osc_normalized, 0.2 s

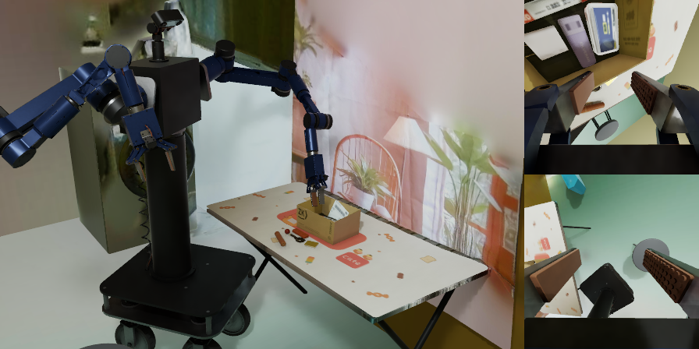R 237 -505 425, 29 1 -96, -65 -73 -20, 75. L 530 125 135, 26 -45 -86, 62 -61 50, 49. Camera 941 -1612 897, -32 88 -34, 94 34 0

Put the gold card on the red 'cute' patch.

[0.000, 0.000, 0.000, 0.000, 0.000, 0.000, -1.00, -0.106, -0.145, 0.080, 0.335, -0.327, -0.330, -0.57]
